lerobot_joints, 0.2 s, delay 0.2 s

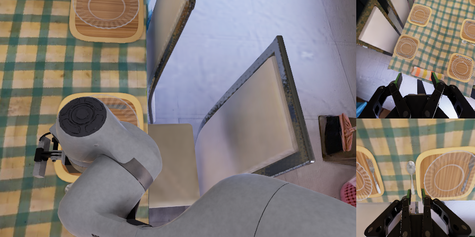R joints -5 36 28 -100 -19 132 -38, 624 -152 99, 0 4 -100, 94 -34 -1, 34. L joints 5 -63 7 -161 2 126 9, 348 446 392, 48 0 -88, 1 -100 1, 87. Camera 427 -166 859, 32 -28 -91, -39 -91 15
{"right_j1.pos": -4.8, "right_j2.pos": 35.7, "right_j3.pos": 28.0, "right_j4.pos": -100.4, "right_j5.pos": -19.2, "right_j6.pos": 131.5, "right_j7.pos": -37.7, "right_grip.pos": 39, "left_j1.pos": 4.8, "left_j2.pos": -62.7, "left_j3.pos": 6.7, "left_j4.pos": -160.6, "left_j5.pos": 1.5, "left_j6.pos": 125.6, "left_j7.pos": 9.0, "left_grip.pos": 100}

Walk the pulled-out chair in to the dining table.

{"right_j1.pos": -7.6, "right_j2.pos": 31.0, "right_j3.pos": 30.0, "right_j4.pos": -105.3, "right_j5.pos": -16.4, "right_j6.pos": 130.1, "right_j7.pos": -39.6, "right_grip.pos": 39, "left_j1.pos": 4.8, "left_j2.pos": -62.7, "left_j3.pos": 6.7, "left_j4.pos": -160.6, "left_j5.pos": 1.5, "left_j6.pos": 125.6, "left_j7.pos": 9.0, "left_grip.pos": 100}
